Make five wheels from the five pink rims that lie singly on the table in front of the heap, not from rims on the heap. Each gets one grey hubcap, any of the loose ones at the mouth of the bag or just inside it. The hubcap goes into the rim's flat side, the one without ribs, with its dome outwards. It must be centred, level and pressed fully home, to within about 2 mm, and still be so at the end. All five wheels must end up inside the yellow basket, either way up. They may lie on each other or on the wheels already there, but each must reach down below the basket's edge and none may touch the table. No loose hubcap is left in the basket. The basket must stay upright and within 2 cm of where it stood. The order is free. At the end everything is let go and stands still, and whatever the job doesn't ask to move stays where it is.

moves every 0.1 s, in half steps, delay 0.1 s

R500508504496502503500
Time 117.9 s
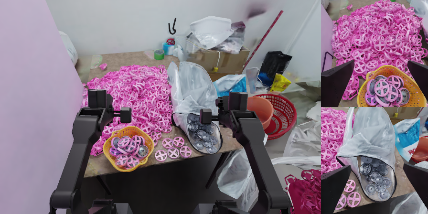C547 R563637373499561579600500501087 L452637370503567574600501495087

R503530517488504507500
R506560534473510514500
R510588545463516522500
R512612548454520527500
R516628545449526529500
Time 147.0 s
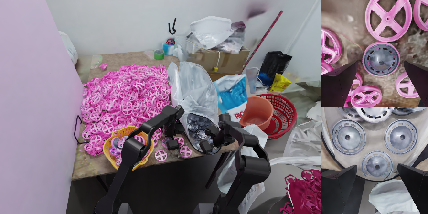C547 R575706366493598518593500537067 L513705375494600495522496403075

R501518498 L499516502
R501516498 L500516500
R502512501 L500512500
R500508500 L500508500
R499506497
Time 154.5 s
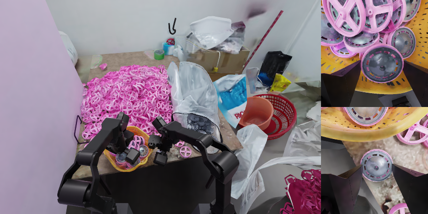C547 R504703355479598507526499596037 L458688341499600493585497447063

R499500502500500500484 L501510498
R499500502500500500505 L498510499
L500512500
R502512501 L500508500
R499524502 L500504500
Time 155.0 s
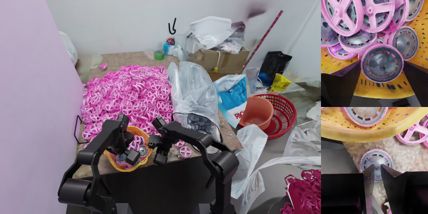C547 R504703355479598507526499596010 L458690341499600493585497447063

R500520500
R500514500 L500502500500500500514
R501518498 L500502500500502500512
R501514498 L501502498500500500507
R501508498
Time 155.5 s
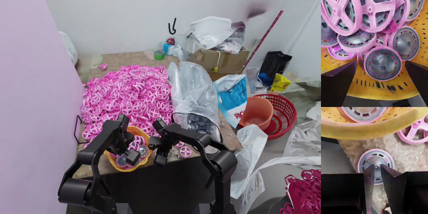C547 R504706355479597507526498596010 L457690341499600493585497447074

R501458498500500500513 L498476499500500500506
R502410496498500499513 L499450502
R503382504514508502540 L502436501500518504500
R506382505529514505540 L500436500497532510500
R536406531537516507540 L499436502497540512500
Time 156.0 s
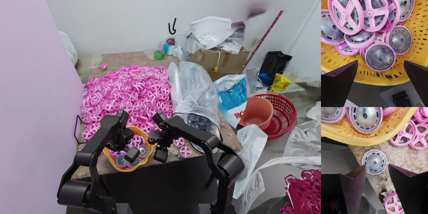C547 R504689356478597513529493596048 L458681341497600492581498442075

R568426553535516506522 L498438499497540512500
R585436563534516508506 L498438499497540512500
R583436562536516508500 L498438499494540513500
R581434561537516511500 L500438500505538513500
R582436564537514511500 L501436503517536510500
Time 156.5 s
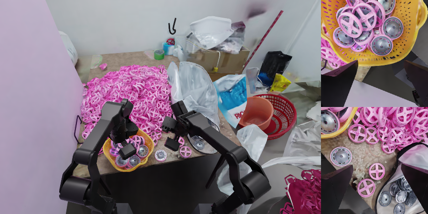C547 R521671370476586545543467584080 L456665341484599493556503417075

R549460537522508506500 L499462502513520504500
R513488511505502503500 L498488499504506500500
R496500498
hold
hold
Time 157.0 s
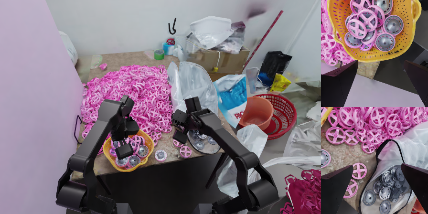C547 R529665376475579557548459577080 L456659342481598502545510411075

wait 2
R499504502
R499510506501504503500
R497520512504508506500
R496530518504512511500
R494540522503516512500
R493548523504518515500
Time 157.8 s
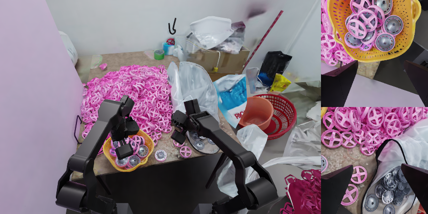C547 R527669379475576560555460574080 L456659342481598502545510411075

R494552522507520519500
R497556521507522521500
R497558516507524523500
R499558511506524525500
R500554504508524526500
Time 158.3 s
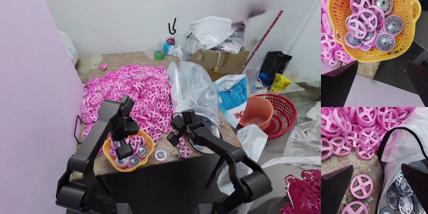C547 R526683384475568569574468559080 L456659342481598502545510411075

R503554499507524528500
R505548494507522528500
R507544490507520528500
R510538485507520528500
R509532482506518525500
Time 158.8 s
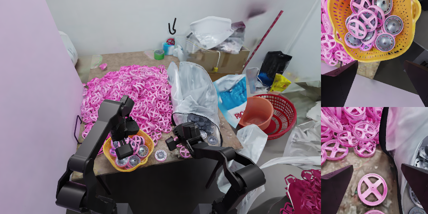C547 R527695383475558577590484541080 L456659342481598502545510411075

R510526480505516522500
R510520483504512520500
R508516484504510515500
R506510487503508512500
R504506491501504507500
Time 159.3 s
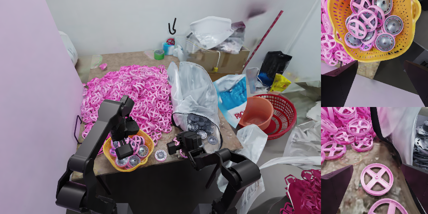C547 R529700379476551583596498529080 L456659342481598502545510411075

R504502497
hold
hold
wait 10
R499512502
R497524505
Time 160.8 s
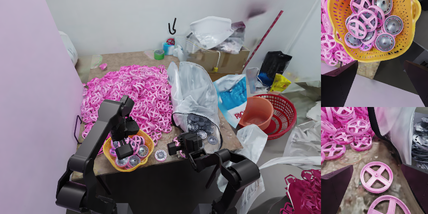C547 R529701378476550583596500528080 L456659342481598502545510411075

R497518505
R497518507
R496524509
R497518505
R497510505
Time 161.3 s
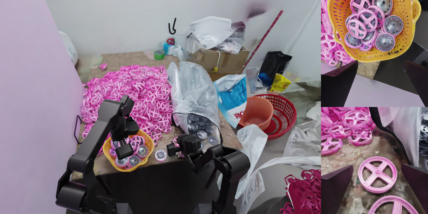C547 R529707380476550583596500528080 L456659342481598502545510411075

R500510504
R498506504
hold
R499498502502500501479
R501498503502502501479
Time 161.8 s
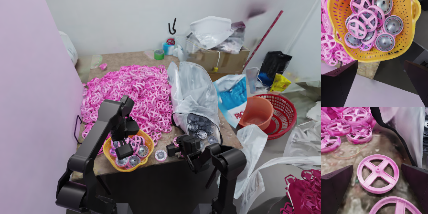C547 R529708380476550583596500528074 L456659342481598502545510411075

R499498502500500500491
R498500499
hold
hold
R500500500500500500506
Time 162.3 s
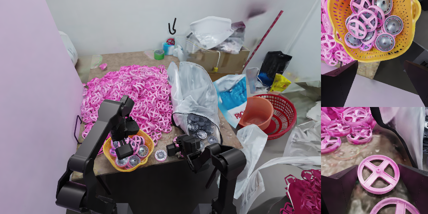C547 R528708380476550583596500528063 L456659342481598502545510411075

hold
R500478500
R500456500
R483456503492500498500
R465466508482500496500
R456468508478500494500
R456468508478502494500
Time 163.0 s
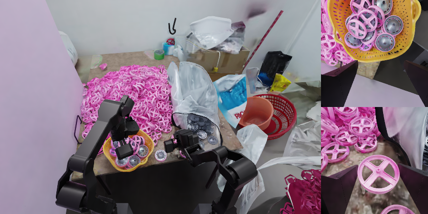C547 R524700381477557579596500528063 L456659342481598502545510411075

R475480506498476462500
R492492503515448432500
R500500500524432414500
R500502500523434416500
R500500500525434416500
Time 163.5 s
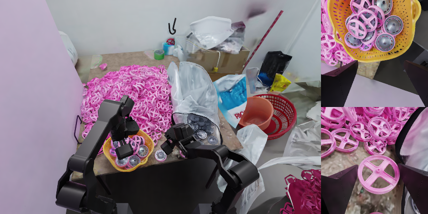C547 R520698381478563574571458557063 L456659342481598502545510411075

R500500500525434416500
R500502500524434414500
R502500501523434416500
R499500502523432416500
R500500500523434416500
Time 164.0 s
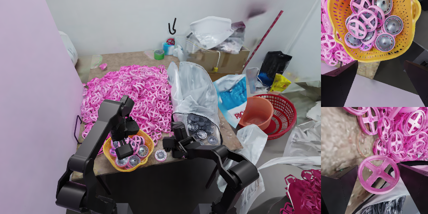C547 R522698382478564573486423563063 L456659342481598502545510411075

R500500500525434416500
R500500500525434416500
R502500501524434414500
R502500501523434416500
R499500502523434416500
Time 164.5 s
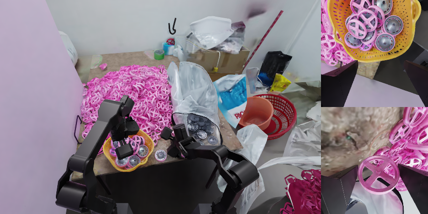C547 R523697383479565573412455516063 L456659342481598502545510411075

R499498502525434416500
R499498502515460450500
R500502500503488484500
hold
hold
